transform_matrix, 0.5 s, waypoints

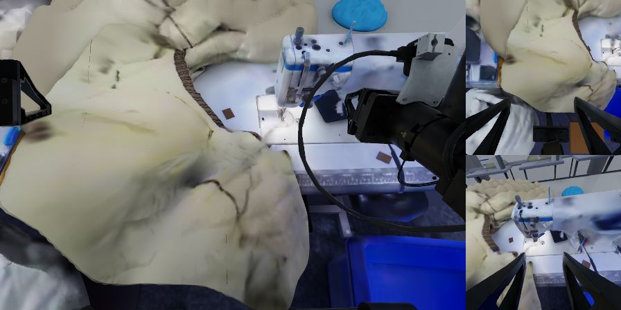R 330 -228 246, 87 4 -50, -1 -99 -11, 56. L 272 278 311, 48 1 -88, 2 -100 0, 98. Camera 62 -7 546, 50 -1 -87, -2 -100 0
right matrix: 0.498 -0.011 0.867 0.330 -0.097 -0.994 0.043 -0.228 0.862 -0.106 -0.496 0.246; gripper: 0.056
left matrix: 0.877 0.024 0.479 0.272 0.020 -1.000 0.015 0.278 0.479 -0.003 -0.878 0.311; gripper: 0.098

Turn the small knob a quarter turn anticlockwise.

right matrix: 0.035 -0.009 0.999 0.381 -0.303 -0.953 0.002 -0.194 0.952 -0.303 -0.036 0.202; gripper: 0.055
